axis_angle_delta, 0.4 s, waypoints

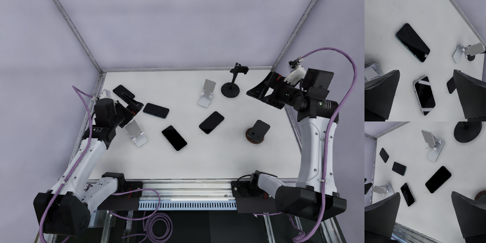R 300 -280 309, 78 39 -48, 7 -83 -56, 90. L 321 241 183, 86 -14 -49, 25 -72 65, 90. Camera -127 5 847, 50 2 -87, 0 -100 -2

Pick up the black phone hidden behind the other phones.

left position: 14.0 8.5 -5.2; rotation: 0.68 0.37 0.63 27.2
